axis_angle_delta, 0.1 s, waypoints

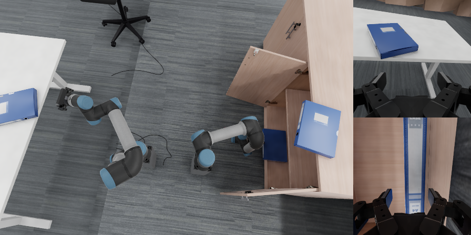R 306 -851 105, 0 -100 -8, 0 8 -100, 62. L 208 739 959, 21 85 -49, 97 -13 18, 85. Camera -249 -66 2183, 33 4 -94, 13 -99 0

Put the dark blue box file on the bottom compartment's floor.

right position: 0.2 -1.0 3.7; rotation: 1.00 -0.01 0.00 11.4; gripper: 8.5
left position: -10.2 -0.4 0.8; rotation: 0.18 0.71 0.68 9.9; gripper: 8.4
